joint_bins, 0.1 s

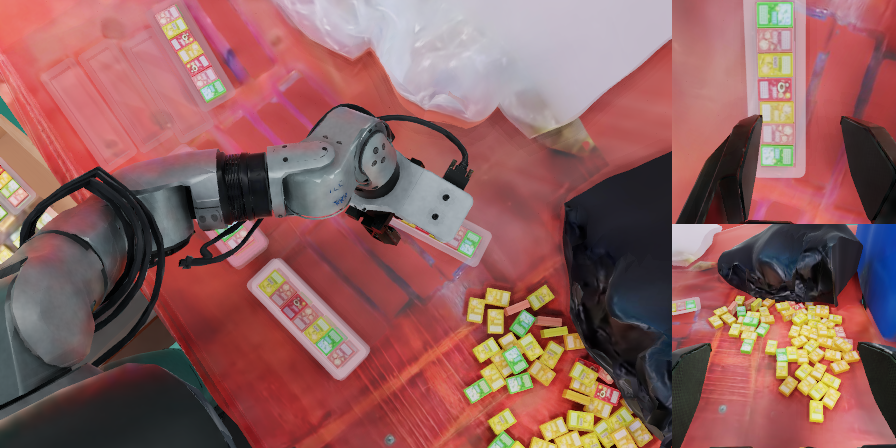R joints 46 -16 12 -47 4 1 6, 166 -139 171, 93 18 -32, 19 -98 2, 82. L joints -44 32 -26 16 16 49 -62, 315 128 47, 19 -34 -92, -87 -49 0, 45. Camera 165 7 933, 10 17 -98, 87 -50 0

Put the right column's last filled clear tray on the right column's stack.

128 128 128 128 128 128 128 255 124 127 128 136 128 124 128 141
